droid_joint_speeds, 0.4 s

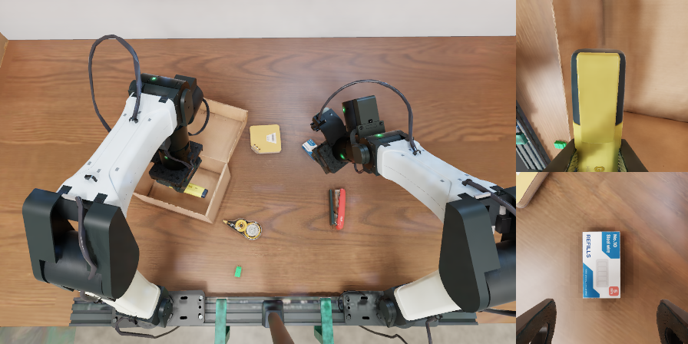R joints 14 102 56 -20 -11 -21, 368 -132 58, 36 28 -89, 60 -80 -1, 60. L joints -14 105 83 -86 0 -83, 255 197 141, -29 8 -95, 90 -32 -30, 23. Camera 65 33 785, 32 0 -95, 0 -100 0

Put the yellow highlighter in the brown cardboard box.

[-0.01, 0.01, 0.02, -0.01, -0.01, -0.01, 0.36, 0.00, -0.01, 0.00, 0.00, 0.00, 0.01, 1.00]
